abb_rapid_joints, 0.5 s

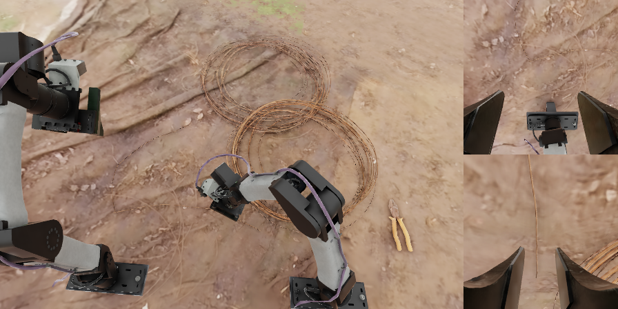R joints 48 122 64 -16 -6 -23, 251 -26 249, 12 27 -95, 95 -31 3, 36. L joints 11 84 111 -86 6 10, 278 351 644, 52 -1 -85, -2 -100 0, 87. Camera -102 -26 1157, 55 2 -84, 7 -100 3
T_ROB_R: MoveAbsJ [48.1,121.7,64.2,-15.9,-5.7,-23.1], vmax, fine, tool0;
T_ROB_R: g_MoveTo 36.3;
T_ROB_L: MoveAbsJ [10.9,84.2,111.2,-86.1,6.2,10.2], vmax, fine, tool0;
T_ROB_L: g_MoveTo 87.0;

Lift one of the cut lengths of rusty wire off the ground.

T_ROB_R: MoveAbsJ [48.2,128.8,61.9,-5.6,-6.0,-22.1], vmax, fine, tool0;
T_ROB_R: g_MoveTo 14.3;
